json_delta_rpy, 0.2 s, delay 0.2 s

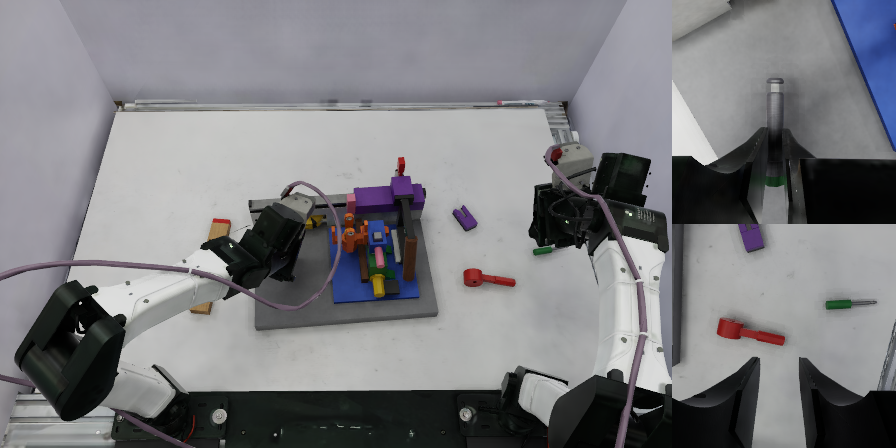R 274 -351 205, 64 12 -76, 18 -98 -1, 30. L 276 105 84, 61 -22 -76, -38 -92 -3, 12. Camera -168 9 954, 52 0 -86, -1 -100 0

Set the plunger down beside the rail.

{"left": {"position": {"x": -0.9, "y": -0.6, "z": -8.3}, "rotation": {"roll": -0.1, "pitch": 0.1, "yaw": -0.2}, "grip": 0.00}}
